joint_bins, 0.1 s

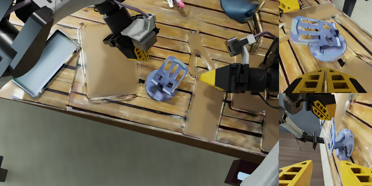R joints -12 132 75 -88 -69 -73, 299 -212 70, -9 98 -20, 30 -16 -94, 36. L joints -32 147 119 -67 58 93, 327 -60 44, -48 -69 -54, -83 55 4, 0. Camera 0 3 846, 28 -8 -96, 17 -98 13

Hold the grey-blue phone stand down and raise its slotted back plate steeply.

128 129 130 126 128 126 96 128 128 129 126 128 129 0
